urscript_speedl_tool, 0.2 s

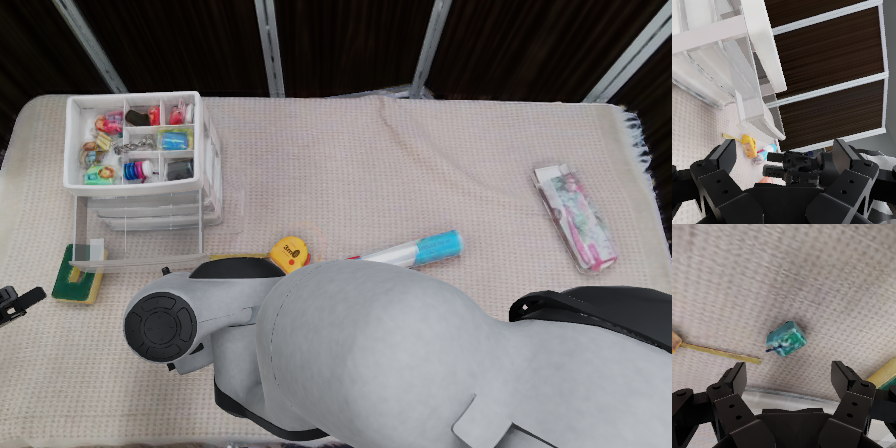R -222 765 172, -19 93 32, -91 -5 -41, 74. L -452 701 153, 82 0 57, 14 -97 -21, 85. Camera 869, 3 93 36, 100 -3 0

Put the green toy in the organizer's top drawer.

speedl(in_tool([0.012, -0.004, 0.021, -0.04, -0.06, -0.25]), a=5) # right
rq_move(31) # right
speedl(in_tool([0.000, 0.000, 0.000, 0.00, 0.00, 0.00]), a=5) # left
rq_move(0) # left
